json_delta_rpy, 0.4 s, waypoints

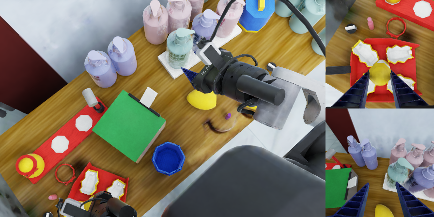R 349 -265 276, 81 11 -58, 14 -99 0, 56. L 260 212 87, 44 23 -87, 45 -89 -1, 42. Camera 173 -1 1135, 15 -14 -98, -68 -73 0

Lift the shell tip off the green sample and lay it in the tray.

{"right": {"grip": 0.55}, "left": {"position": {"x": 0.9, "y": -0.5, "z": 18.4}, "rotation": {"roll": -0.3, "pitch": -0.4, "yaw": -0.7}, "grip": 0.35}}
